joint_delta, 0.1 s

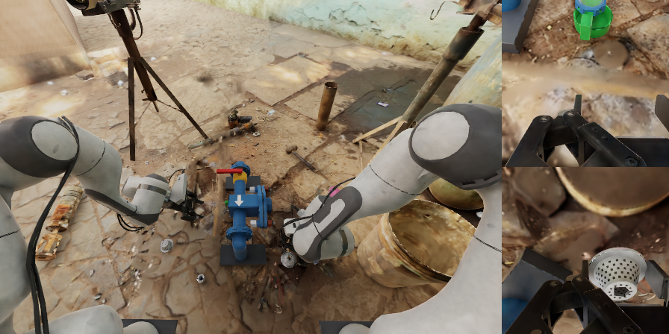R joints -18 42 24 -153 -12 178 -119, 283 -166 73, -24 25 -94, -74 -67 1, 61. L joints 25 49 -19 -122 -65 148 -28, 492 229 84, 8 -69 -72, -99 -15 4, 76. Camera 60 -12 919, 64 1 -76, 1 -100 -1

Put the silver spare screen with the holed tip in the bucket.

R423378577457519396531460 L483451507437467575484501
